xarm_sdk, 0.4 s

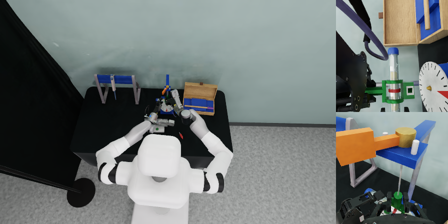R 610 14 200, 79 53 -31, 56 -83 0, 22. L 602 61 152, 96 -27 -10, -10 -1 -99, 37. Camera -157 -39 1333, 49 3 -87, 8 -100 1
right.set_servo_cartesian([609.8, 13.6, 199.9, -179.9, -71.8, 33.8])
right.set_gripper_position(267)
left.set_servo_cartesian([602.0, 61.3, 152.2, -95.7, -2.0, -105.5])
left.set_gripper_position(448)

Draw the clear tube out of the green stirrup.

right.set_servo_cartesian([612.7, 15.1, 196.2, -179.4, -71.6, 33.4])
right.set_gripper_position(100)
left.set_servo_cartesian([607.8, 60.3, 152.0, -95.7, -2.0, -105.5])
left.set_gripper_position(320)
